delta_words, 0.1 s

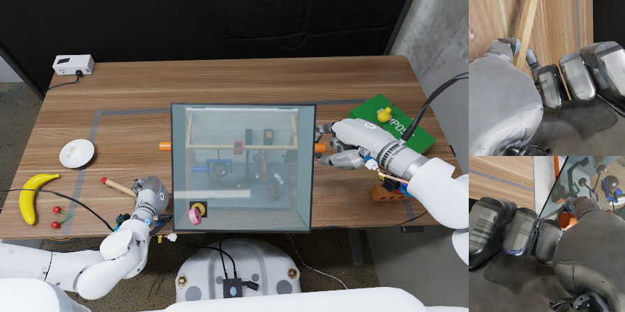R 176 565 346, -42 90 13, -1 14 -99, 0, tips -53 -160 223, -54 -164 223, -28 -145 132, -7 -147 129, 13 -153 122. L -279 820 345, -76 51 39, 42 -6 90, 9, tips -62 157 214, -64 176 216, -33 152 123, -12 153 120, 8 160 113. Camera 868, 0 86 51, 100 0 0

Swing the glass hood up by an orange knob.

R left 2 up 18 away 8 tipaway 3i500500500 L right 0 tipaway 0 close 9
